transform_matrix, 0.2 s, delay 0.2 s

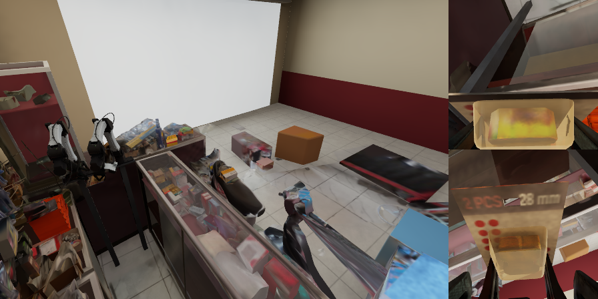R 225 -95 301, -2 57 -82, -91 34 25, 74. L 243 -28 266, -28 -18 -94, 92 -33 -21, 60. Camera 1678 -72 1142, -68 53 -50, 62 79 0
right matrix: -0.419 -0.908 -0.018 0.225 -0.750 0.335 0.570 -0.095 -0.512 0.252 -0.821 0.301; gripper: 0.074
left matrix: 0.271 0.922 -0.277 0.243 0.928 -0.327 -0.181 -0.028 -0.258 -0.208 -0.944 0.266; gripper: 0.060

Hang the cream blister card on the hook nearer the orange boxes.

right matrix: -0.421 -0.907 -0.018 0.225 -0.748 0.336 0.572 -0.095 -0.513 0.254 -0.820 0.301; gripper: 0.075
left matrix: 0.272 0.919 -0.286 0.242 0.928 -0.329 -0.176 -0.029 -0.256 -0.217 -0.942 0.262; gripper: 0.050
